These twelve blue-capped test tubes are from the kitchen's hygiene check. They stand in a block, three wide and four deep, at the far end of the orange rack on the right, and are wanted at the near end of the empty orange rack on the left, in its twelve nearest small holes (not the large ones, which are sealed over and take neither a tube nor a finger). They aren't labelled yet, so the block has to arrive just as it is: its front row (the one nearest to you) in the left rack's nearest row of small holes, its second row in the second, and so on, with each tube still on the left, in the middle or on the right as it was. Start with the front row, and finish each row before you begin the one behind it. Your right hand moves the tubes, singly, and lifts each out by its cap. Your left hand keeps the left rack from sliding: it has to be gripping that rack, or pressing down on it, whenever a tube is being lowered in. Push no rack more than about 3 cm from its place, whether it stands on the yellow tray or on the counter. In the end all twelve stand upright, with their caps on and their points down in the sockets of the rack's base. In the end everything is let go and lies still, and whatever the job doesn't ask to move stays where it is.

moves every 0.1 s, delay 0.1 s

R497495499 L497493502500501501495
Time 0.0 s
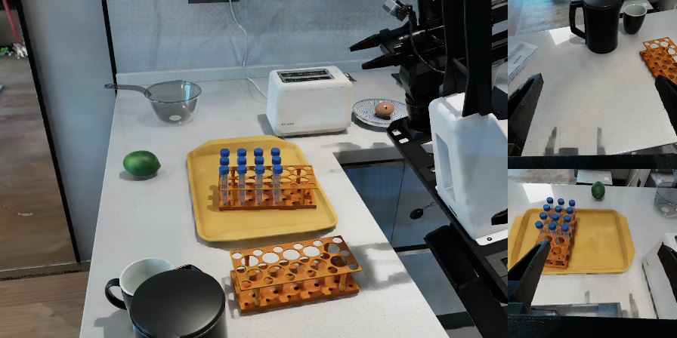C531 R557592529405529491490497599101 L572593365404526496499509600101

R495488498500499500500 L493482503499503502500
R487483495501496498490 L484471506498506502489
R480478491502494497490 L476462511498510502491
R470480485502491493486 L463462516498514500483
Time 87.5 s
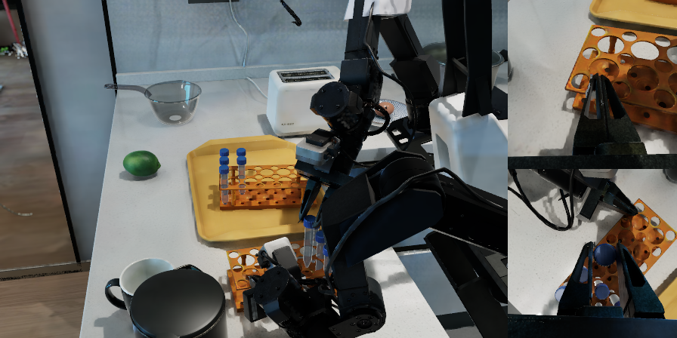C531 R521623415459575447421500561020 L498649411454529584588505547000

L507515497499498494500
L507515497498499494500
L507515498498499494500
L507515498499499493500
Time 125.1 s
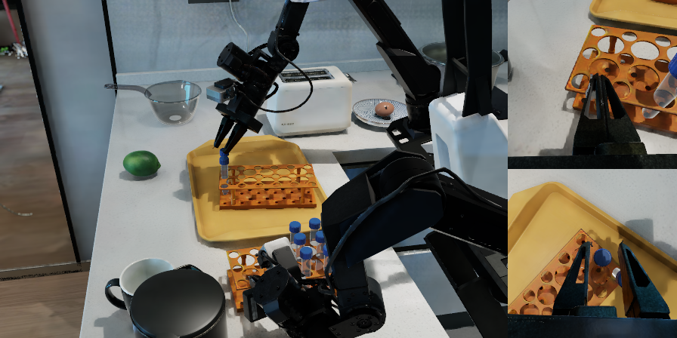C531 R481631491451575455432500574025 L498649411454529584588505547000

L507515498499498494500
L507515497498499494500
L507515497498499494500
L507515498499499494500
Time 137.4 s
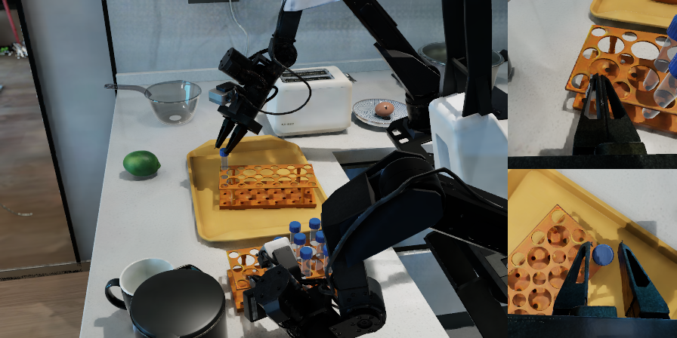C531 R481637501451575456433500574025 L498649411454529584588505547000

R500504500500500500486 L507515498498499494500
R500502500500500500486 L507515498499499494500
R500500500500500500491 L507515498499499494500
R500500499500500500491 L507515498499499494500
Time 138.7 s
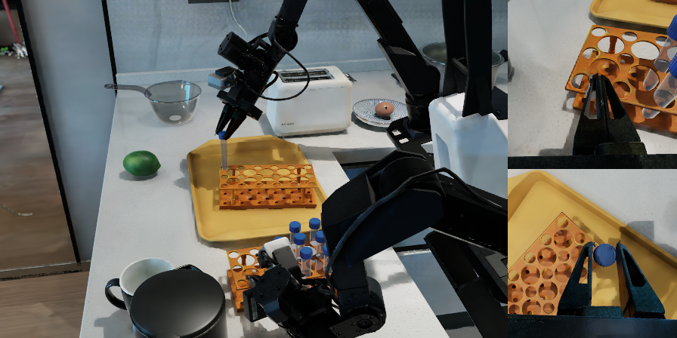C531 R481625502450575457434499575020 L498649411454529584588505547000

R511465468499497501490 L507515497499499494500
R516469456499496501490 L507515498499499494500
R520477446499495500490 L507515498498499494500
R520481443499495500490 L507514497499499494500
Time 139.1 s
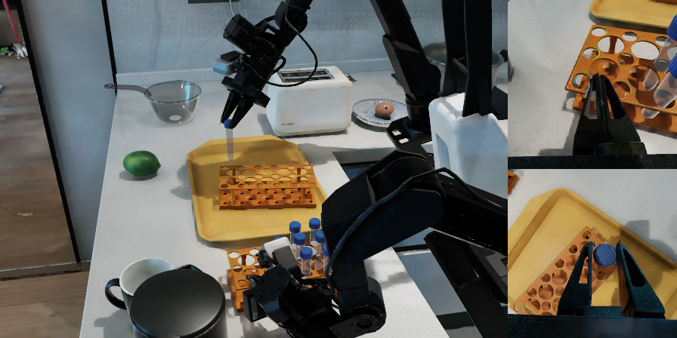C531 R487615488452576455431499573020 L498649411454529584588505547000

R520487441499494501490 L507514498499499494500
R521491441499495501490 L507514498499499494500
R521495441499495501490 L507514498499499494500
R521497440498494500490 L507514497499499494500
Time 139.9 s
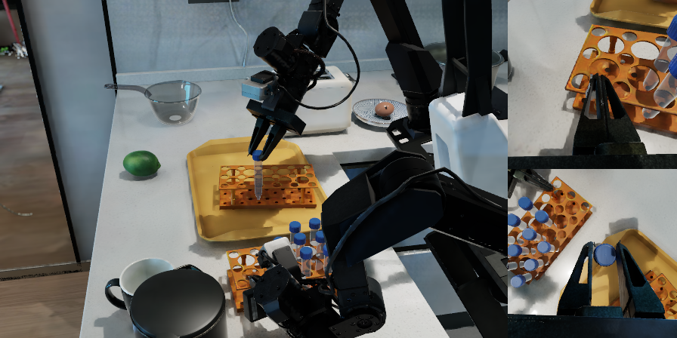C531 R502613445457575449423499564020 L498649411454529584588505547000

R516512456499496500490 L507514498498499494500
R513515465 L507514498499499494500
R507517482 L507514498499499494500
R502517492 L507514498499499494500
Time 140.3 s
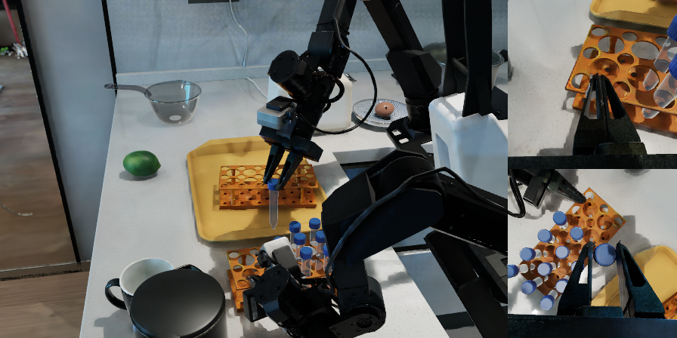C531 R507619432460575447421500561020 L498649411454530583588505547000

R500514498 L507514497499499494500
R500511500 L507514498499499494500
R500506500 L507514498499499494500
R500504500 L507515498499499494500
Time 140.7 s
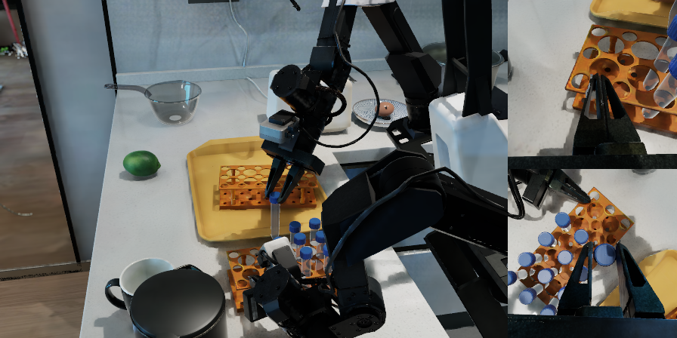C531 R508622431459574447421500561020 L498649411454530583588505547000

L507515498499499494500
L507514498499499495500
L507515498499499495500
L507515498499499494500
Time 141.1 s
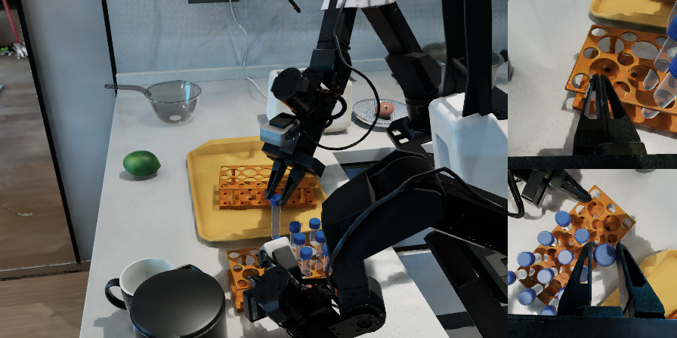C531 R508623431459574447421500561020 L498649411454529584588505547000

L507515498498499494500
L507514498498499494500
L507514497499499494500
L507514498499499494500
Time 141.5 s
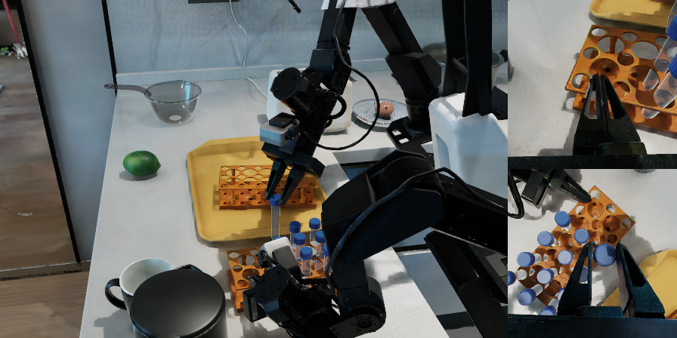C531 R508623431459574447421500561020 L498649411454530584588505547000

L507515498499499494500
R501502500501499500490 L507514498499499494500
R501504500502499501490 L507514497499499494500
R501509500 L507515498499499494500
R501512500 L507515498499499494500
R502516501 L507514498499499494500
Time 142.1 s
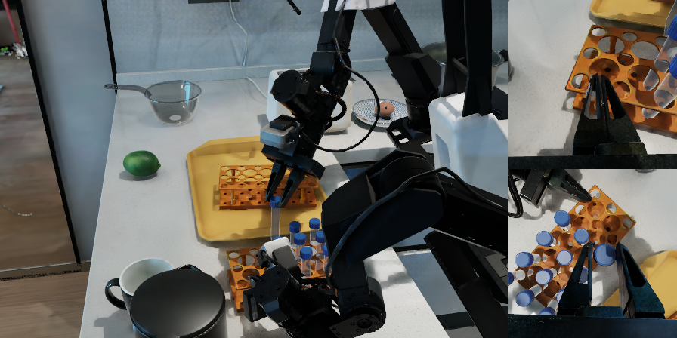C531 R508625431459574447420499560020 L498649411454530584588505547000

R501518501 L507515498499499494500
R501521501 L507515498499499494500
R501522501 L507515498499499494500
R501521500 L507515498499499494500
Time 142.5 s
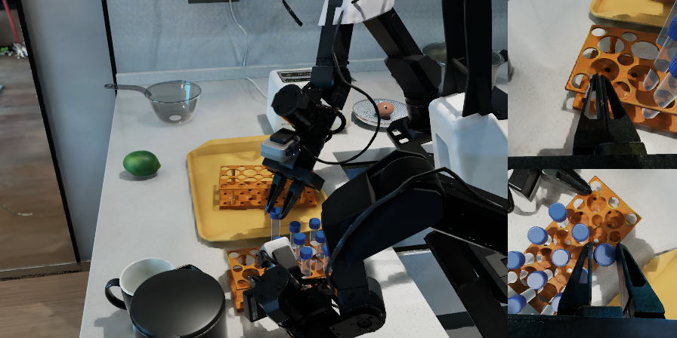C531 R508631431459574447421499561020 L498649411454530584588505547000

R500519500 L507515498499499494500
R500515500 L507515497499499494500
R500512501 L507514498499499494500
R500506500 L507514498499499494500
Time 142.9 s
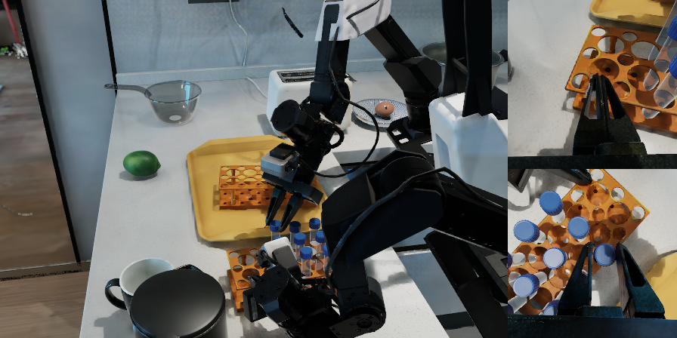C531 R508638431459575448421499561020 L498649411454530584588505547000

R500503500 L507515498499499494500
L507515498499499494500
L507514498499499494500
L507515498499499494500
L507515498499499494500
L507515498499499494500
L507515498499499494500
L507515498499499494500
R500500500500500500514 L507515498499499494500
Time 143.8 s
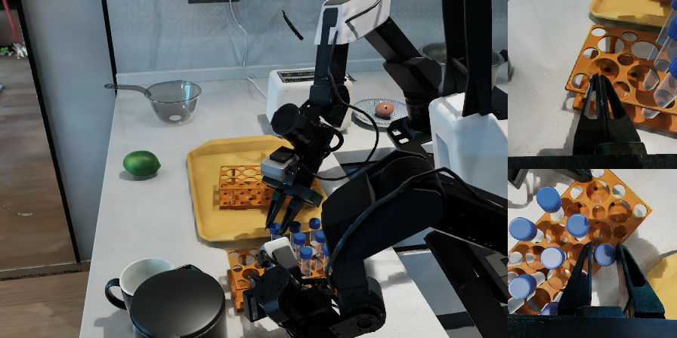C531 R508639431459575448420499561020 L498649411454530584588505547000

R500499500500500500505 L507515498499499494500
L507515498499499494500
L507515498499499494500
L507515498499499494500
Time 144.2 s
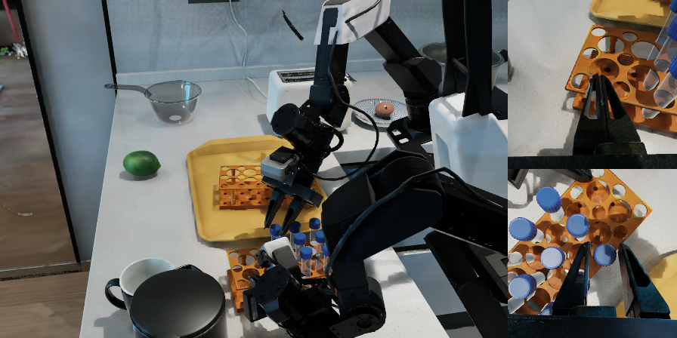C531 R508639431459575448420499561025 L498649411454530584588505547000

L507515498499499494500
L507515497499499494500
R499493499499500501500 L507511498499499494500
R499486498 L506507498499499494500
R499479498 L507499496499499494500
R499474499 L507491495499499495500
R499466500 L507481493
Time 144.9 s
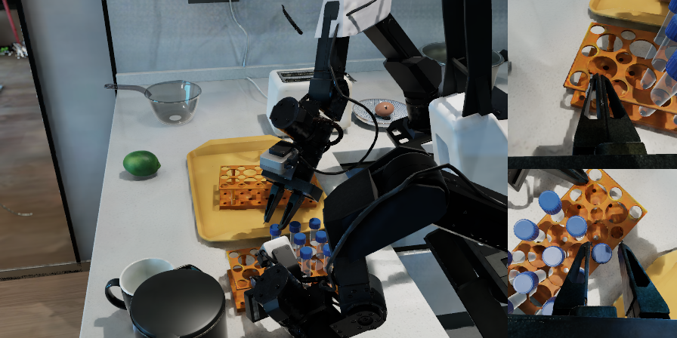C531 R508634431459575448420498561025 L500649411455533583588500548000

R502460500 L505472491
R504459504499501501525 L504466488500500502520
R506460508499501500525 L506467485500500502520
R508467510500500500540 L506473486500500501535
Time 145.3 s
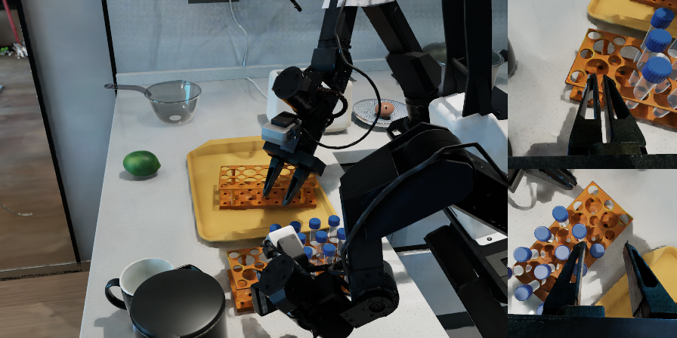C531 R509620433459575448420498560047 L502639406455534582587499548017

R508471509500500500533 L506479487500500501523
R507480506499500500540 L505485491501500501522
R505487504499501500525 L504490494501500500512
R503494502500501500512 L502494497500500500506
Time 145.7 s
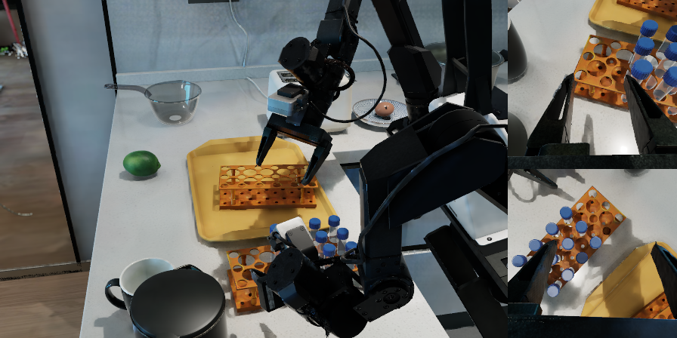C531 R511611436459574447420498560093 L504635403454534582587499549046

R503499501 L501495499
L500496500
L500497500
L500497500
L500497500
L500497500
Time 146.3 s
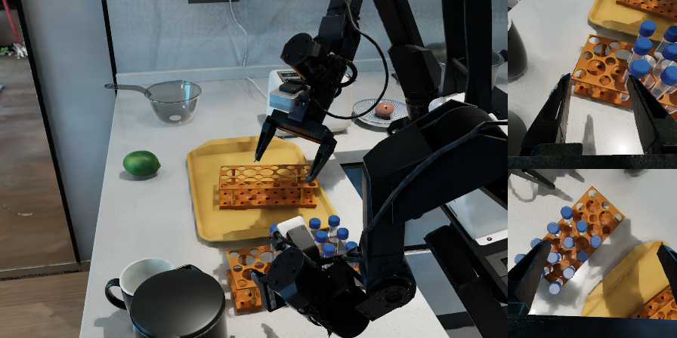C531 R511611436458574448421498561100 L504634402454534582587499549049

L500498500
hold
hold
hold
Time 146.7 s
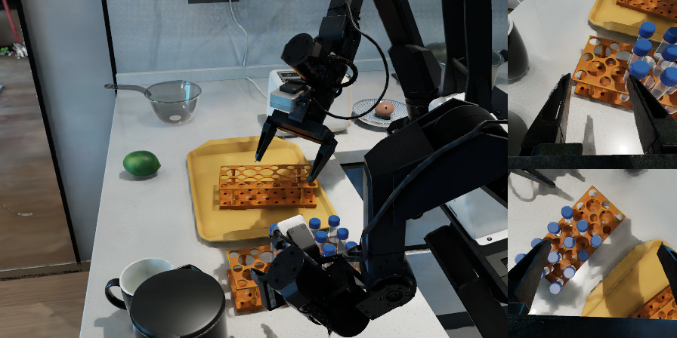C531 R511611436458575448421498561100 L504633402454534582587499549049

hold
hold
hold
hold
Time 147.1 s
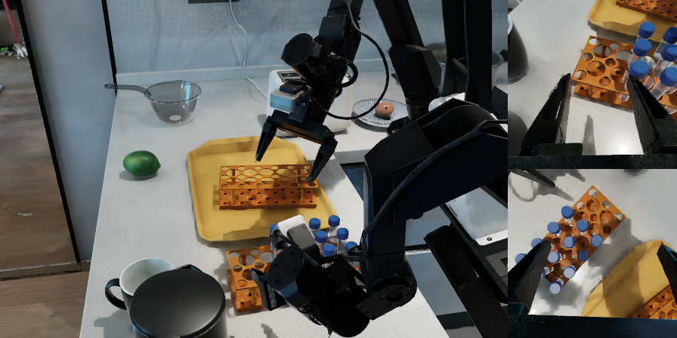C531 R512611436458575448421498561100 L504633402454534582587499549049

hold
hold
hold
hold
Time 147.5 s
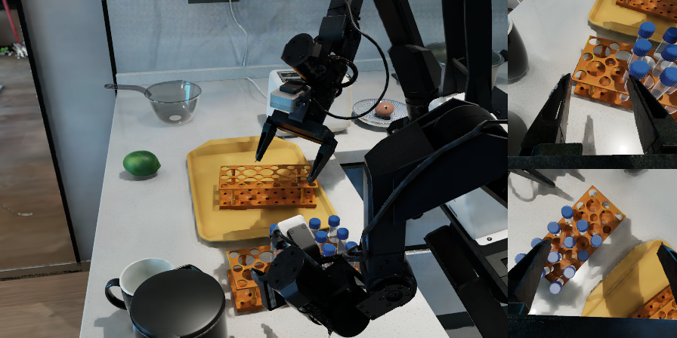C531 R512611436458575448421498561100 L504633402454534582587499549049

hold
hold
hold
hold
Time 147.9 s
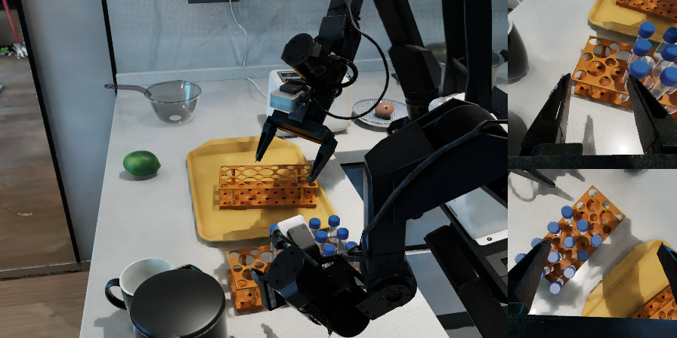C531 R512611436458575448421498561100 L504633402454534582587499549049

done
